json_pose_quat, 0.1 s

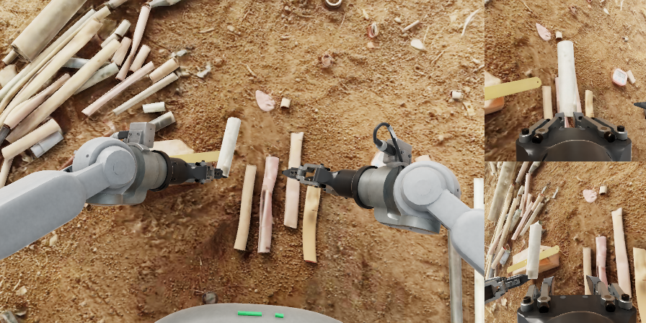R 452 -33 216, 26 61 -75, 0 -77 -63, 48. L 453 114 177, 27 -55 -79, -10 -83 55, 12. Camera 125 35 1239, 32 3 -95, 11 -99 0
{"right": {"position": [0.452, -0.033, 0.216], "rotation": [0.333, -0.934, 0.042, -0.124], "gripper": 0.048}, "left": {"position": [0.453, 0.114, 0.177], "rotation": [0.291, 0.945, -0.009, 0.147], "gripper": 0.012}}

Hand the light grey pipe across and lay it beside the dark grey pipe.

{"right": {"position": [0.462, 0.016, 0.228], "rotation": [0.368, -0.921, 0.045, -0.116], "gripper": 0.049}, "left": {"position": [0.436, 0.082, 0.191], "rotation": [0.331, 0.933, 0.032, 0.138], "gripper": 0.000}}
